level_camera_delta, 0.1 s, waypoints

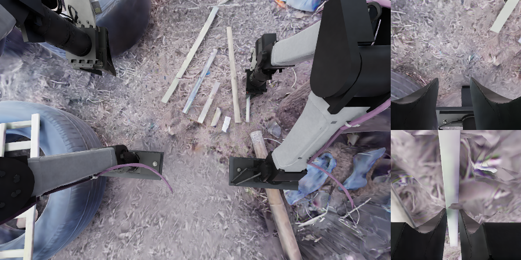R 211 627 253, 1 100 9, 100 0 -7, 15. L -281 388 243, 2 96 28, 100 0 -7, 41. Camera 639, -4 99 16, 100 4 0

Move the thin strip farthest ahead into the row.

R500502500498500500485 L500500500500500500501
